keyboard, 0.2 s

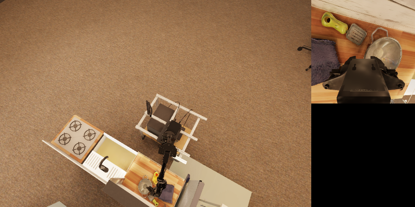R -23 1287 -18, -24 97 5, -93 -24 28, 29. Camera 1335, 0 90 44, 100 0 0

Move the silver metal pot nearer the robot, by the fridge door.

> f5 x1
